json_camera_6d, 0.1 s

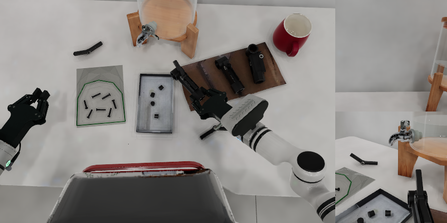R 85 -42 789, -56 -48 68, 77 -61 20, 30. L -296 -39 691, 36 -79 49, 93 27 -25, 14. Camera 796, 0 -29 -96
{"right": {"position": [0.085, -0.042, 0.789], "rotation": [-0.317, -0.631, -0.708, 0.769, -0.608, 0.197], "gripper": 0.030}, "left": {"position": [-0.296, -0.039, 0.691], "rotation": [-0.061, -0.543, -0.838, 0.930, 0.274, -0.245], "gripper": 0.014}}

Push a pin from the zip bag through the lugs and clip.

{"right": {"position": [0.062, -0.024, 0.784], "rotation": [-0.340, -0.618, -0.709, 0.729, -0.649, 0.216], "gripper": 0.000}, "left": {"position": [-0.286, -0.014, 0.704], "rotation": [0.008, -0.626, -0.780, 0.936, 0.278, -0.214], "gripper": 0.014}}
